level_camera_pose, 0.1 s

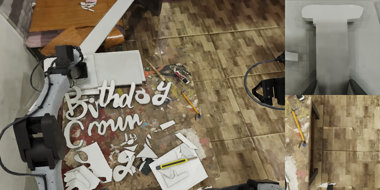R 368 488 253, -10 88 47, 98 1 17, 98. L -286 747 486, -6 80 60, 99 -1 10, 27. Camera 800, 0 90 43, 100 0 0
R592622313490588547598501517098 L429687371494580560599499510027

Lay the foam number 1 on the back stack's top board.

L428686372494580560599499511023
